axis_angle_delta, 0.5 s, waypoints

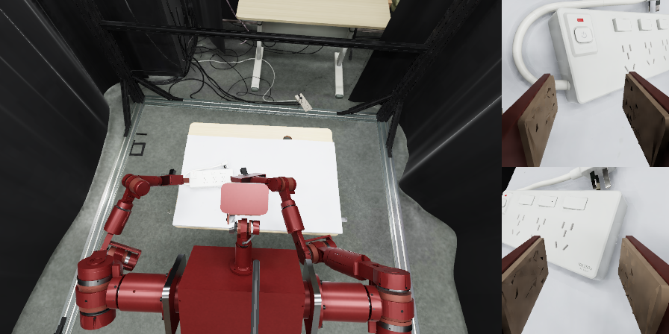R 511 72 79, 37 61 -70, 39 -79 -47, 38. L 486 322 75, 34 -53 -78, -10 -84 53, 37. Camera 3 -21 1296, 42 2 -91, 4 -100 0

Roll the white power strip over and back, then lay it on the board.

right position: 1.9 -0.1 -2.5; rotation: 0.29 -0.96 0.06 0.4; gripper: 0.0
left position: 2.1 0.4 -1.9; rotation: -0.68 -0.65 -0.33 0.3; gripper: 0.0
